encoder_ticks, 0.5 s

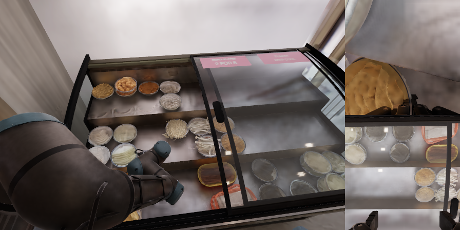R joints 44 -126 111 -95 -71 -42, 373 -471 616, 47 -1 -88, 1 100 -1, 87. L joints 44 -43 105 -129 -76 -239, 484 187 37, -8 44 -89, 16 -88 -45, 5. Camera 135 52 923, 67 -8 -74, -12 -99 0
2550,612,3309,961,1241,1572,87,2545,1558,3241,579,1189,-676,5

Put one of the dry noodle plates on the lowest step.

2550,612,3309,961,1241,1572,88,2546,1565,3239,575,1189,-674,0
